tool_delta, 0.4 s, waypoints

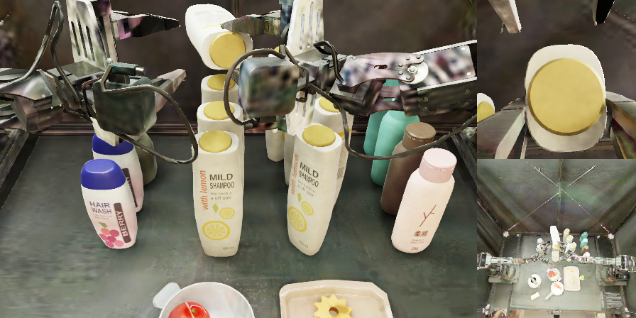R -12 257 488, -78 13 61, 0 -98 22, 38. L -77 257 483, 74 12 66, -3 -98 20, 51. Camera 577, 0 66 75, 100 1 0

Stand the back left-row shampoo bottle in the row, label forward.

R500501499500500500462 L498500510499499500501
